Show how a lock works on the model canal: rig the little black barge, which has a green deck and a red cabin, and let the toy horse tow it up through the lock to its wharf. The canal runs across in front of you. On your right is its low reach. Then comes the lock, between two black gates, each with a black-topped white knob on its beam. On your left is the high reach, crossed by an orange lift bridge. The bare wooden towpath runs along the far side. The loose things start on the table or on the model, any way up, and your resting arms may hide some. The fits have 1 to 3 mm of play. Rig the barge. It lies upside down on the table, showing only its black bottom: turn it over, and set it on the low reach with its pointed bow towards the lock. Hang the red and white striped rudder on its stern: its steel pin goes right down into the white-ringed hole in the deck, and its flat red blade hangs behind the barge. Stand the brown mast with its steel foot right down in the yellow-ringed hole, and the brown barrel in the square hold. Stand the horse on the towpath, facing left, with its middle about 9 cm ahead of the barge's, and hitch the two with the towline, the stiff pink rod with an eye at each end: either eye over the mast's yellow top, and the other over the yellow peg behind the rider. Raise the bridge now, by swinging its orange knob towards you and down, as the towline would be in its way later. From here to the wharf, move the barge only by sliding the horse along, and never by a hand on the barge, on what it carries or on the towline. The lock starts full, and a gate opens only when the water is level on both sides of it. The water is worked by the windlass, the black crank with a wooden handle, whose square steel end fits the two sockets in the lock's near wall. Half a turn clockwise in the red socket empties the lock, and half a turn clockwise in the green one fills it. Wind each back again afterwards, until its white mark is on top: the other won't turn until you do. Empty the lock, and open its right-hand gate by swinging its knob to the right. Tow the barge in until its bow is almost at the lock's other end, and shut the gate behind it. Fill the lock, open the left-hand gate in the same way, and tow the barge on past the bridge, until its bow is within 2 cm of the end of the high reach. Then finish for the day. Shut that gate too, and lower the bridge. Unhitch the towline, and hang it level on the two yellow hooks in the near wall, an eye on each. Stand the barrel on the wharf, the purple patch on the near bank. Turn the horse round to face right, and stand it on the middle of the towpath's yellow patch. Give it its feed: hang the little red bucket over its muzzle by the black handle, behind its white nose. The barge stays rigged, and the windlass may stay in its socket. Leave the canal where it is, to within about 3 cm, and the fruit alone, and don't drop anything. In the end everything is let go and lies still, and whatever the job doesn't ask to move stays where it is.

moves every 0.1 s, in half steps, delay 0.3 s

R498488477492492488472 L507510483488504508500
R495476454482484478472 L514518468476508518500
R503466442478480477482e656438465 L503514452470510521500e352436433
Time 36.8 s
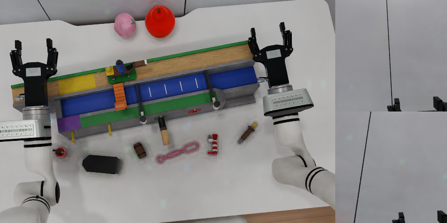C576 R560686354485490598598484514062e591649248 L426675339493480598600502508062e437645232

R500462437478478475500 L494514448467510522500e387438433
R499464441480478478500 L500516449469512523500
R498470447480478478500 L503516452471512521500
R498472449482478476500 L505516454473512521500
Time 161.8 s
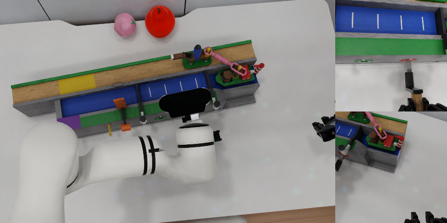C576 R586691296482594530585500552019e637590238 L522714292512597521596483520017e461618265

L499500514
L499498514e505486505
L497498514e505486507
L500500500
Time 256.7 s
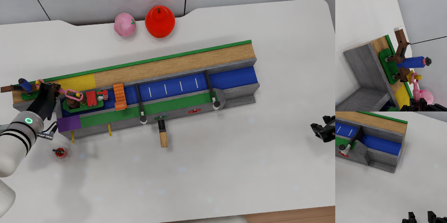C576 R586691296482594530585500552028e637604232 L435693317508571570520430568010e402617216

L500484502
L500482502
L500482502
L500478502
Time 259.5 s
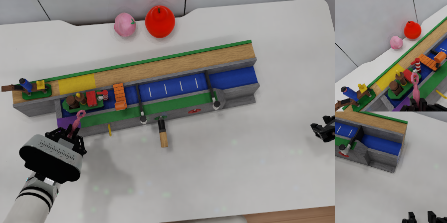C576 R586691296482594530585500552028e637604232 L448688292505570571582538457010e407626194

L520546481503524529491
L533564468499514516491
L531554475500512512491
L519534485501504506491
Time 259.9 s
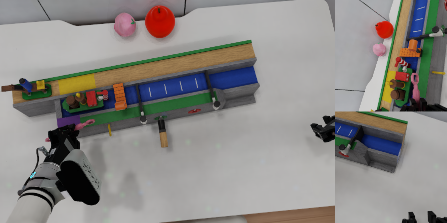C576 R586691296482594530585500552028e637604232 L449693290503570572533567433010e415631189

L511528494501504504491e567522472
L509530498501506506491
L509532496501504506491
L504518499501504506491e541510488
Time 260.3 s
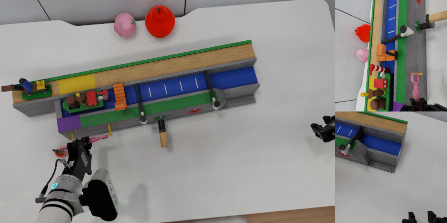C576 R586691296482594530585500552028e637604232 L454701287503570572520570431010e434642177

L502514500
L501514504
L501514506
L500512508502502502491e530510502
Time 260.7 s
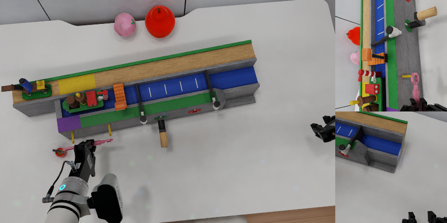C576 R586691296482594530585500552028e637604232 L455706287503570572516570431010e441644175

L500510508e535510501
L503512505
L501508504
L500502502
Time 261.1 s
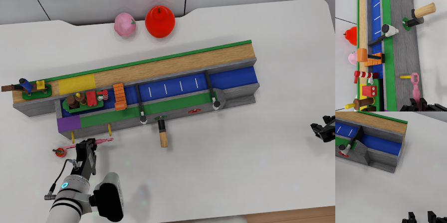C576 R586691296482594530585500552028e637604232 L455709288503570572514571431010e445646176

L498498502
hold
Le510502500
L499498504500502498491
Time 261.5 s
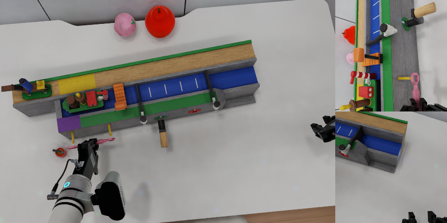C576 R586691296482594530585500552028e637604232 L455711288503570572515571431010e447646176

L503500507499502494491e476500510
L497500507
L494500509
L496502509
L498502508
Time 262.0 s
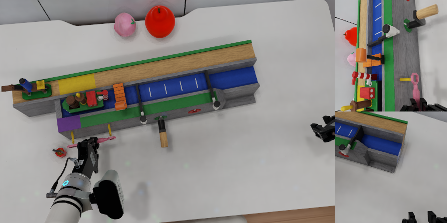C576 R586691296482594530585500552028e637604232 L455710290505569572516570431010e445646177

L498502508
L498502510
L498502510e510508510
L498502510e511508508
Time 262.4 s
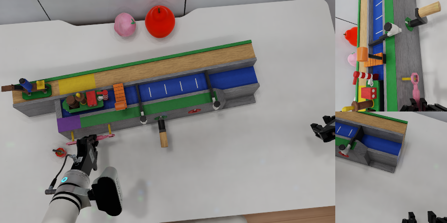C576 R586691296482594530585500552028e637604232 L455711291505570572515570431010e444647179

L500502508
L498502508
L499504506
L499504504
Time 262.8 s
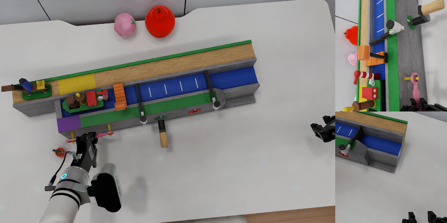C576 R586691296482594530585500552028e637604232 L454711293505570572516570431010e445648180

hold
hold
hold
hold
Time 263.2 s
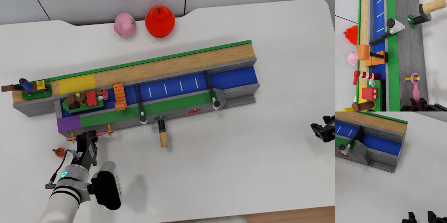C576 R586691296482594530585500552028e637604232 L454712293505570572516570431010e445648181

L500502500500500500514
L500502500500500500509
L500500500498500500506
hold
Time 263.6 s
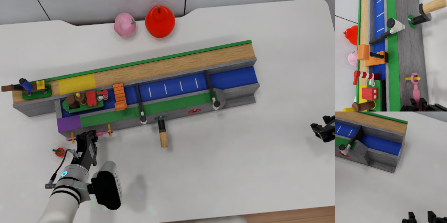C576 R586691296482594530585500552028e637604232 L454712294505570572515570431012e445648181

hold
hold
L499488485
L497476473
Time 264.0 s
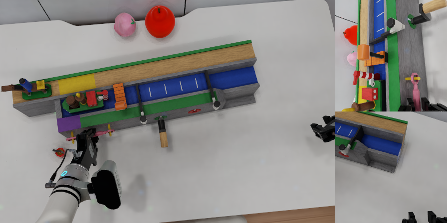C576 R586691296482594530585500552028e637604232 L454712294505570571515570430019e445648181

L494474470
L490474476494500501500
L489468492485500501500
L486462508479500502500
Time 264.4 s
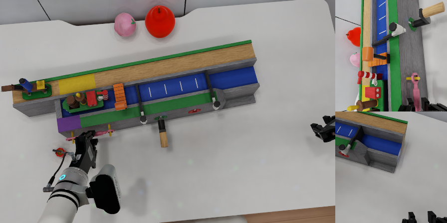C576 R586691296482594530585500552028e637604232 L454708291506570572516570431019e444647180

L492450529473502503500
L492444543467502502500
L496432554467506502513e417470706
L493430556465506503513e430436702
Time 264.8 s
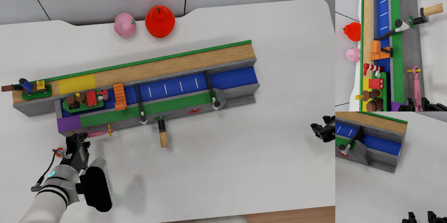C576 R586691296482594530585500552028e637604232 L450701290503581559518558420019e437647193

L481434557466506508509
L485442556466504508500
L486462550466502506500
L487476544471502503500e506416595
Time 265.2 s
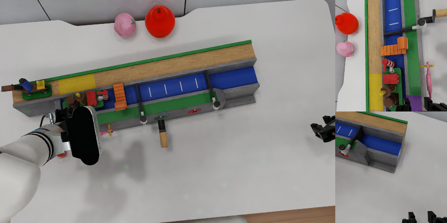C576 R586691296482594530585500552028e637604232 L447690299503593535518534408031e427640228

L492486531479500502500e506434562
L491494525487500504500
L495504517487500502500
L495506513489500502500
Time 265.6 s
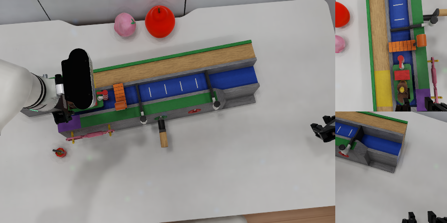C576 R586691296482594530585500552028e637604232 L444686307501599514517514402031e427626249

L497504514492500500500
L498506512492500500500
L496506511491500502500
L498504512491500502500
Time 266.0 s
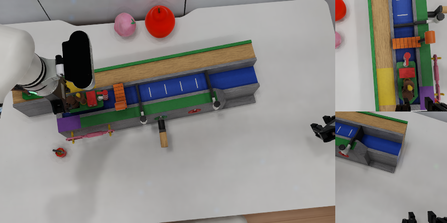C576 R586691296482594530585500552028e637604232 L443688309501600507517506402031e430620255

L500500510
L503496507
hold
hold
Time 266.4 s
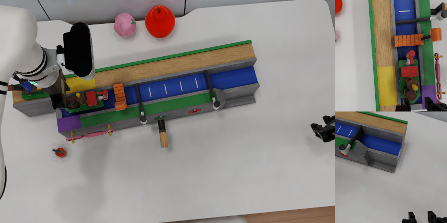C576 R586691296482594530585500552028e637604232 L442690311500600500518500402031e434616260

hold
L498520498500498500500
L498536498
L499536496498496500500
L500528498
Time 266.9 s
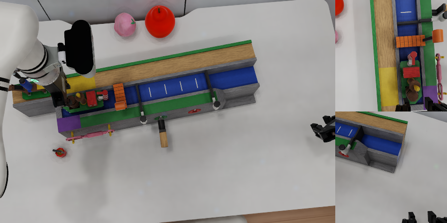C576 R586691296482594530585500552028e637604232 L443690312500600501518501402031e435616260

L500524500
L500522498
L500518498
L500514498500498500500
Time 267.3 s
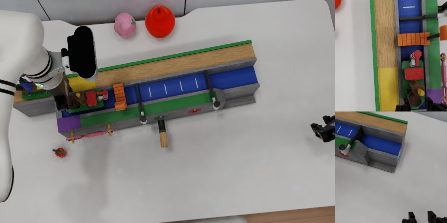C576 R586691296482594530585500552028e637604232 L443696311500600500519500402031e436618260

L500512498
L498514498
L498516500
L498514500
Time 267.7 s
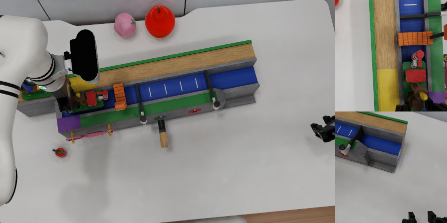C576 R586691296482594530585500552028e637604232 L443699311500600500520500402031e436619259

L500508498498500500468
L500502498500500500468
L502498502500500500479
L500502500500500500479
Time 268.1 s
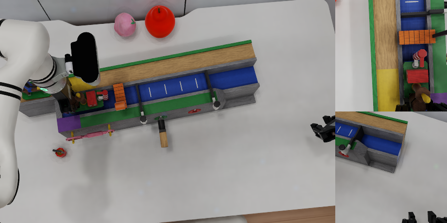C576 R586691296482594530585500552028e637604232 L442702311500600500520500402027e437620259

L502500502500500500479
hold
hold
hold
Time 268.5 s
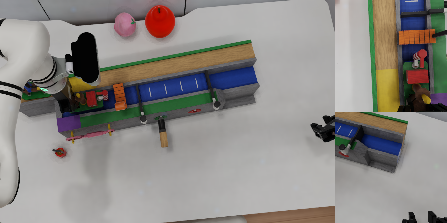C576 R586691296482594530585500552028e637604232 L443702311500600500520500402022e437619259

hold
L500490500
L500482500
L500474500
L500474500
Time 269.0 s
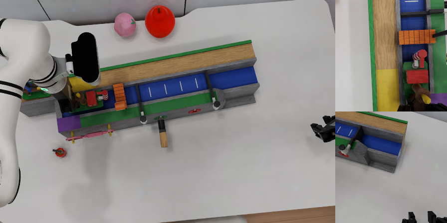C576 R586691296482594530585500552028e637604232 L443701311500600500520500402022e437619259

L497472495
L496472489
L491484474
L489492461
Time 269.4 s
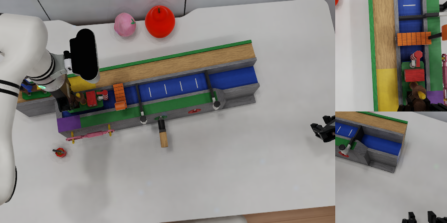C576 R586691296482594530585500552028e637604232 L443697311499600500520500402022e436619259

L490500469
L492508476
L494512478
L492514476e478510479
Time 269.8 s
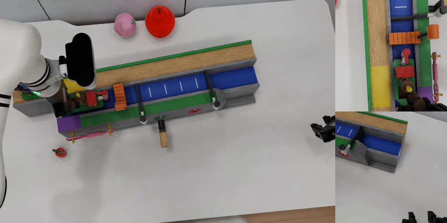C576 R586691296482594530585500552028e637604232 L442694306499600500519500402022e432621256

L494512478e479506482
L492508486
L494508487
L495508485
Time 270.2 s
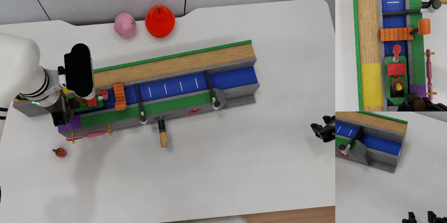C576 R586691296482594530585500552028e637604232 L441696302499600500519500402022e429623253

L495508483
L497508485
L498506491
L499502496
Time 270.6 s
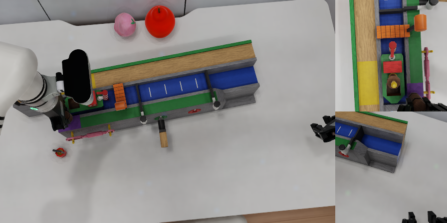C576 R586691296482594530585500552028e637604232 L441697300500600500520500402022e427624251

hold
hold
hold
L498506498
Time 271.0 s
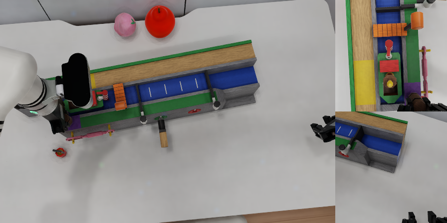C576 R586691296482594530585500552028e637604232 L440697299500600500520500402023e427625250

L498508498
L498510500
L498510500
L500510500
L500508500
L500506500
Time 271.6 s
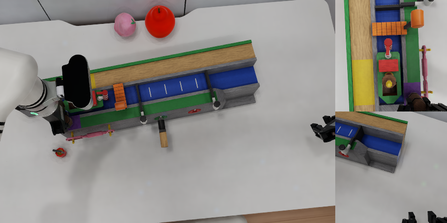C576 R586691296482594530585500552028e637604232 L440699298500600500520500402023e427626249

L500506500
L500504500
hold
hold
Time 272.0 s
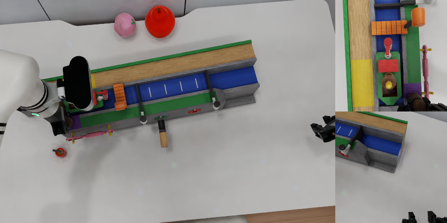C576 R586691296482594530585500552028e637604232 L440700298500600500520500402023e427626249

hold
L498502500502500500514
L498502500502500500508
L498502500500498500506
hold
L504498503
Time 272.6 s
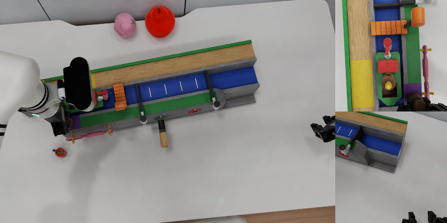C576 R586691296482594530585500552028e637604232 L440701298499600500520500402031e427627249

hold
L502482500
L500466500
L493456505
L488456508
